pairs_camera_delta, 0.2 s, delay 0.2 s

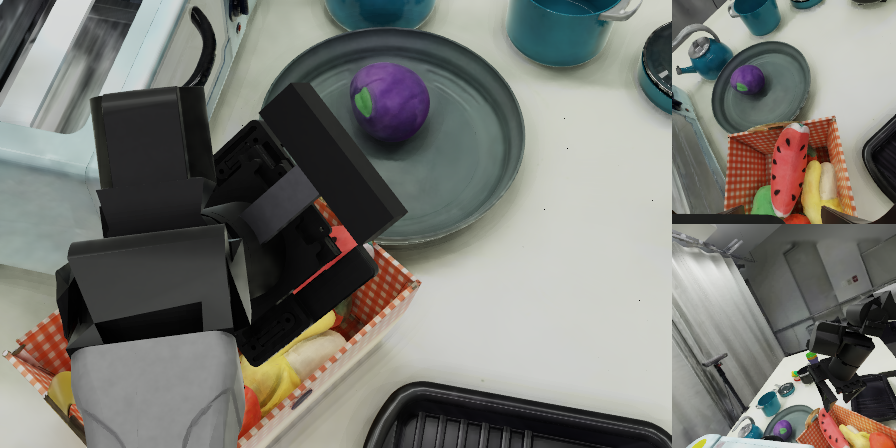R -54 30 679, 36 -13 92, 60 79 -12, 66. Camera 777, 0 -53 -85

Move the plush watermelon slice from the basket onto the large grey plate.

position x=-6 y=+8 z=+34 rotation rx=-3.2 ry=+2.8 rz=+9.2 grip=-1
